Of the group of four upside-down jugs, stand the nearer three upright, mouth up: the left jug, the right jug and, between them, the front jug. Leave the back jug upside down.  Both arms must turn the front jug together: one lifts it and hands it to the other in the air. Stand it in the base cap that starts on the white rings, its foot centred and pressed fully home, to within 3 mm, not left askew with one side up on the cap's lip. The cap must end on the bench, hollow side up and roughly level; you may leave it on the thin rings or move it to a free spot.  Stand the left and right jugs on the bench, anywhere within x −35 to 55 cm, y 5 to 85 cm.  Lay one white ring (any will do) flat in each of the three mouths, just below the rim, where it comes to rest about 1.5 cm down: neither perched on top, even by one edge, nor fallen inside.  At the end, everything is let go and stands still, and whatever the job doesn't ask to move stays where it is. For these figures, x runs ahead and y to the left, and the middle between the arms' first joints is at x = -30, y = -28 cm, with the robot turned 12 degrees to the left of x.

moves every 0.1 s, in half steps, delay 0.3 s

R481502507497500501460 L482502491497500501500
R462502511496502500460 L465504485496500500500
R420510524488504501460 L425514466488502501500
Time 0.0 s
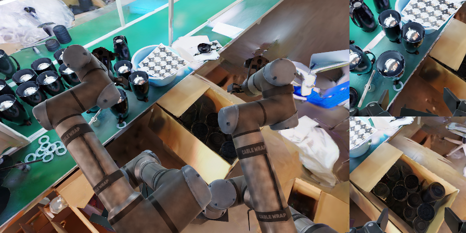C556 R576655389503586551600501491087 L435659400505588547600498492087

R383514537483506503490 L394522452483502503500
R352526551476506504460 L363540439474502503500
R330538559471508504460 L344556428470502503500
R318550566467510504472 L333570423464504505500
R314560569464510505477 L328578420463504504500
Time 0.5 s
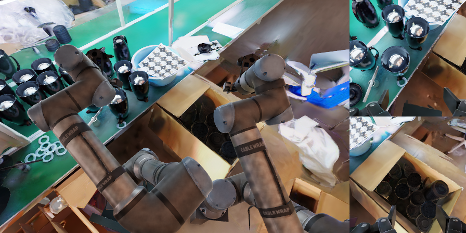C556 R570656391503587549600502490066 L430660398505589545600499492087

R313568572461512503480 L325584416460504505500
R313574572460512505490 L325586416458504504500
R313580572457512506500 L323584416458504504500
R315584571457512506500 L320582416460504505500
R316588570457514506500 L326570419464504505500
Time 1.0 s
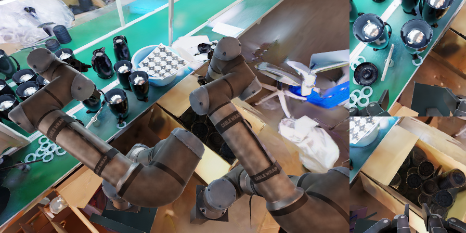C556 R544663401503594534599502485024 L405670387503596529600500491087

R316590570455514505500 L331558422467504504500
R315592567455514505500 L360540435474502503500
R314592564455514507500 L385526448481502502500
R313592562455514507500 L424516464488500501500
R312592559455512507500 L453508478493500501500
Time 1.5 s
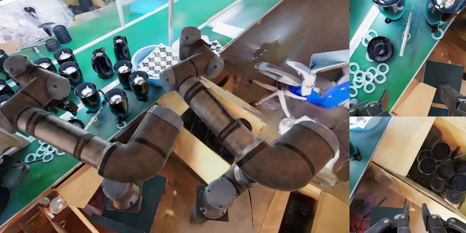C556 R516675412501599512598501478023 L379682375501600508599500489087

R310588554455512505500 L475504488
R308586550457512506500 L487502494
R303582541457512506500 L493500497
R299578535459512507500 L496500498
R296570524460512505500
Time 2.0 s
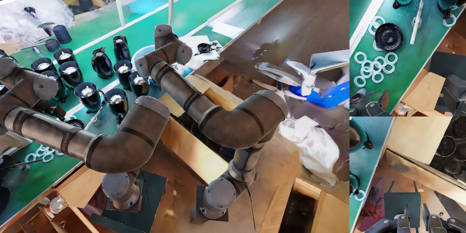C556 R485690422497599486596498471023 L366685369500600500599500488087

R293564516462512506500
R301550505467510504500
R308540495470510503500
R341528490477506502500
R371518487481506502500
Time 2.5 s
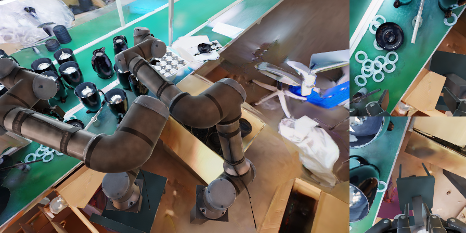C556 R455701428493594465594495466023 L365685369500600500599500488087

R415512488488504501500
R448506493493502501500
R471504495
R486502498
R492502498
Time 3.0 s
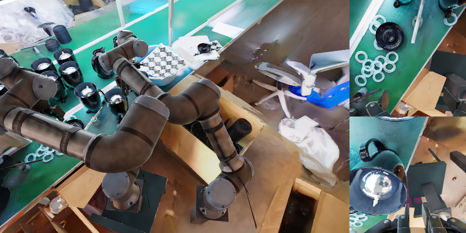C556 R433705427490589455593492463023 L365685369500600500599500488087

R496502498
hold
hold
hold
hold
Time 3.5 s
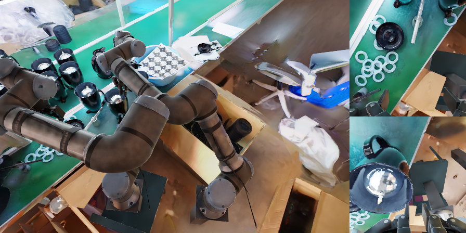C556 R430705426489588454593492463023 L365685369500600500599500488087

R500516496
R500532491
R497560488
R498578486
R499584488
R500584491
R501564494
R500546496
R501526498
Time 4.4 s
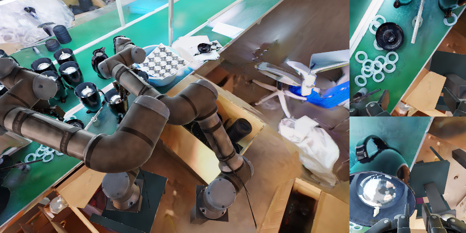C556 R430715425490588454593491463023 L365685369500600500599500488087

R501512498
R499504502500500500476
R497500501500500500476
R497498501500500500476
hold
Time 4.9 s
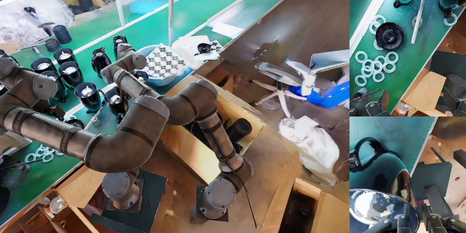C556 R430722424490588454593491463023 L365685369500600500599500488087

R497500501500500500484
R499500502500500500494
R499500502500500500494
R500500500500500500494
R503478499 L503490504498502495460
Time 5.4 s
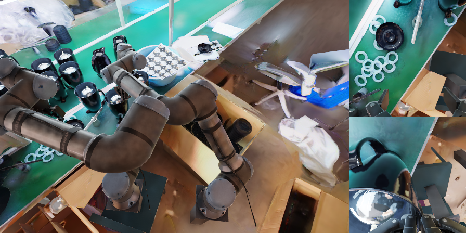C556 R429722424490588454593491463006 L365685369500600500599500488087

R504458497 L506480505496504489460
R518420491507504514494 L521464521490510475460
R532386484514506527494 L535450532485514466490
R547374476522512546494 L558442554480518453460
R563376470530514559494 L578438573476520444468
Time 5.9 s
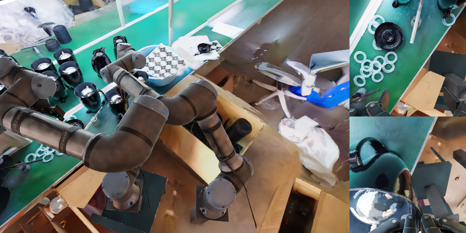C556 R429720424490588453593491463006 L365684369502600499599498488081

R573390464534516567494 L597440589472522438481
R579402460537518571494 L609442601471522435481
R583416456541518573494 L621446609470522433491
R586424455541518573494 L627448614470522433500
R589434452542518573494 L633452617470524433500
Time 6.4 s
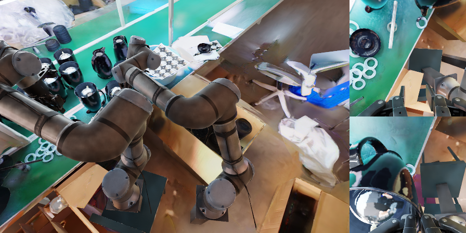C556 R436704421467588465589517458006 L375676377526596488594472480034

R592438451542518573494 L634454619470524433500
R595444450545518573494 L636458618472524433500
R598448447546518571494 L638462619471522435500
R601452446548516572494 L641464618471522435500
R605454444549516570494 L642466616473522436500
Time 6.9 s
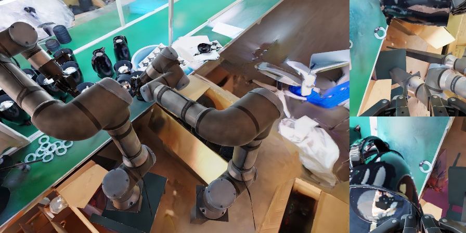C556 R448693415433574487571557458006 L394669394555578469575438477028

R611458440550516571494 L644468615473522436500
R614462437551516569494 L646470612473522436500
R620466433550516566494 L649472606473522436500
R624472431549516564494 L652476604472520438500
R612480436543512554494 L647480586476518444500
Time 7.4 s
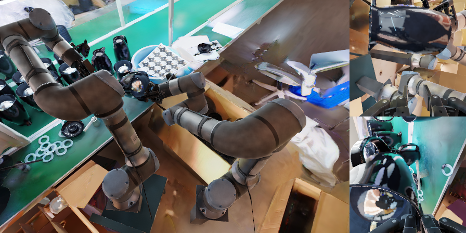C556 R462687408411544509540587471006 L415663412572550452547414481028

R600484444537510544494 L642486570479516452500
R571490458526506530494 L616492544485510466500
R547494471516504519494 L593496524490506480500
R526498483509502509494 L561498511494504488500
R513498491 L536500504
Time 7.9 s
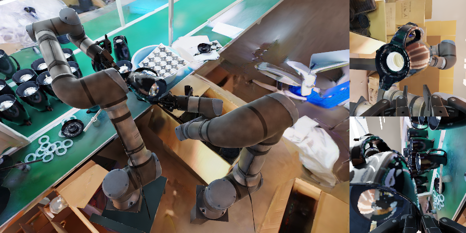C556 R477683401404514522512599490006 L435660425577522440519402489028

R507500495 L520500501
R504500495 L509502500
R504500497 L504500500
hold
hold
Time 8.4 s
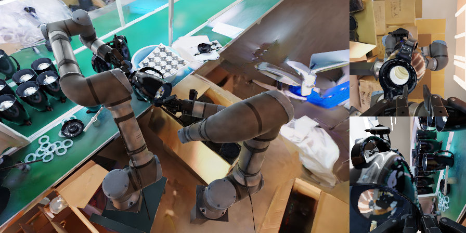C556 R483682397403505524505600496006 L446660428577512437510401493028

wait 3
L519504493497504496500
L539508488495508493500
L556508476495510493500
L566504465495508493500
L557502465497506496500
L543500470
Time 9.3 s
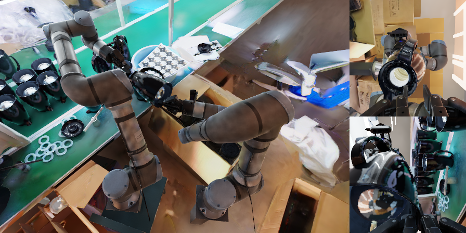C556 R483682397403505525505600497006 L448660428576510436508401494028

L527500480
L515500487
L508500493500500500471
L504500497500500500471
L503500499500500500471
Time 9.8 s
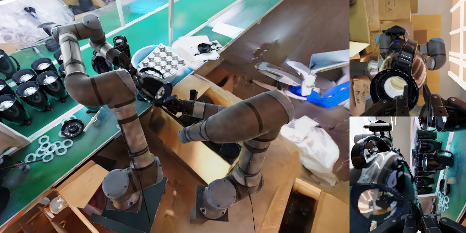C556 R483682397403505525505600497006 L456660423574507433505400495028

hold
L500500500500500500484
L500500500500500500495
L500500500500500500495
L500500500500500500495
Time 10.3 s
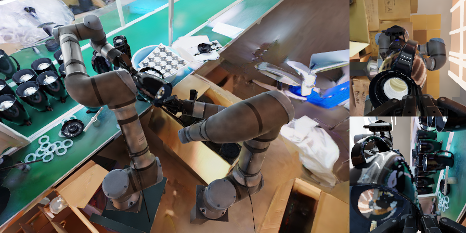C556 R483682397403505525505600497006 L457660423574507433505400495005

R500500500500500500514
R500500500500500500511
R500500500500500500511
R500502500500500500511
R500508500498500499508
R500514500
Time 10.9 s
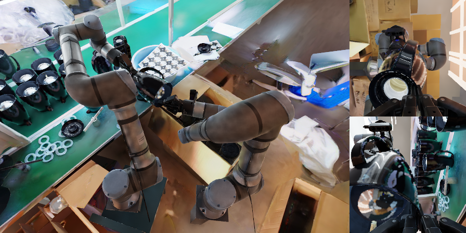C556 R483682397403505525504600497007 L457660423574507433505400495005

R500514500 L485498513
R500512500 L470496526
R500510500 L431492514503500504495
R500506500 L394492498505498507495
R494496504493502497507 L363496472515492520495
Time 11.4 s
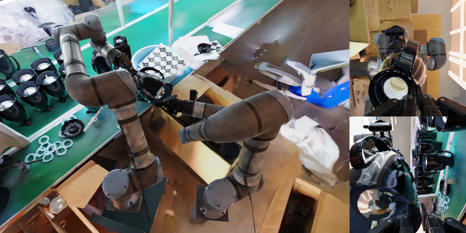C556 R483683397403505525504600497016 L456660423574507433505400495005

R488486506487504494507 L341502453524486534495
R470474517474506485507 L328510442533480547495
R452462526461510479507 L324516436540476555495
R426464540449512471500 L322524437541474562495
R406466548440514467500 L323530440542474565495
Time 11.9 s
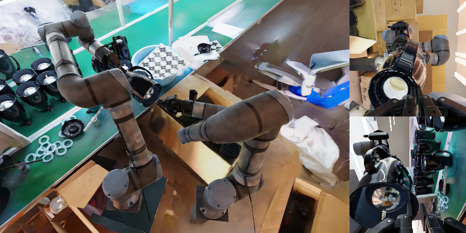C556 R482683397403507525506600494018 L441660422575516436512401490005

R389476556436514463500 L325534443541474566495
R379486559432516461500 L326538446541474568495
R372494563430516460500 L329544449540474570495
R367502565430516460500 L331546450537474571495
R364508566430516460500 L334552454536474573495
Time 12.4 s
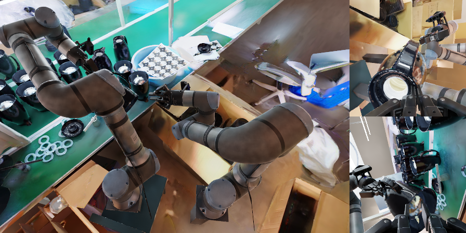C556 R471678404407527526518593468023 L414664413572552453544414473005

R362514567430516460500 L335556455534474574495
R361524569430516460500 L339562456533474575495
R361528569429516459500 L341568457531474575495
R361536569429516459500 L344576459530474576495
R361540569429516459500 L346584460528474576495
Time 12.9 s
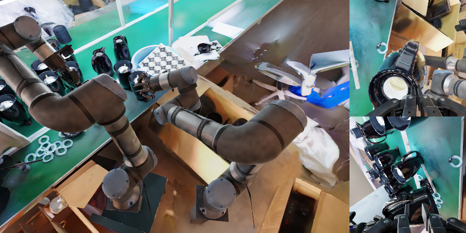C556 R452678413417552520530573438023 L392670406554580473572440466005

R363550568429516459500 L353600461526474576495
R367556565430516460500 L358612463524474576495
R379564558434516462500 L378628468520476569495
R391568552438516464500 L398640473518478564495
R417562540449512471500 L428626479513484546495
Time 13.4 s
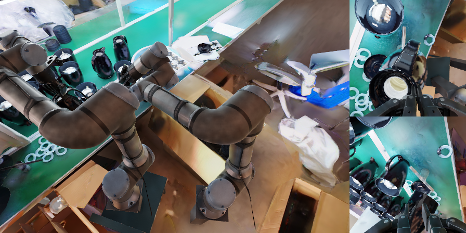C556 R429684425432573500536534413023 L366684400517598494594482472004

R440556529460510477500 L451608486508488530495
R463540518474506485500 L471572491505492518495
R478526509485504490500 L485544495502496510495
R489516504491502496500 L491524496
R495508502495502497500 L495512497
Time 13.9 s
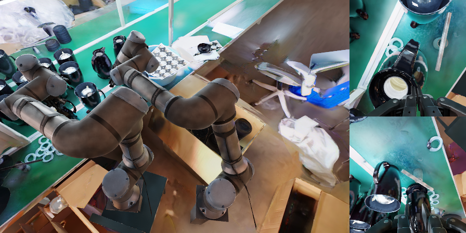C556 R414693433445581482532501405023 L352703396488599502597512481004

R497504501 L496506498
L496504498
L496502500
hold
hold
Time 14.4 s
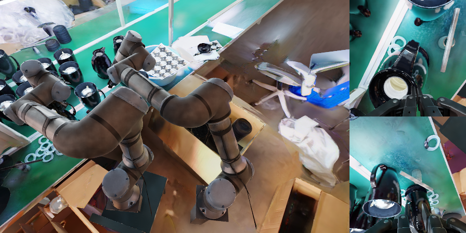C556 R412695434447582478531495405023 L351707396485599503597515482004

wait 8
L502498505498500495495
L502498510495498491495
L501498516493498488495
L501498521489496486495
L502496523489496486495
